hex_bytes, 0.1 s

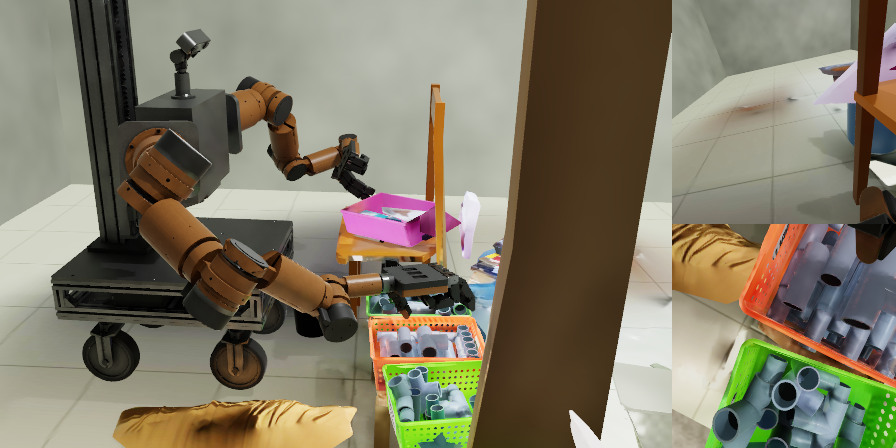R 229 774 1468, 5 98 17, -95 0 31, 119, tips -94 -55 163, -155 -182 140, -132 -205 137, -37 -90 43, -19 -109 35. L 128 723 2362, 78 63 -4, 26 -39 -88, 112, tips -94 57 162, -149 177 143, -125 199 141, -37 91 42, -19 109 35. Camera 973, 0 34 94, 100 0 0

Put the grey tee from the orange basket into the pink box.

8117F583E80080080036A80080080080080080080080080080080080080080080080C80A8027FD8077F58DA7FC86A7B897166685C978642868800800800800800800
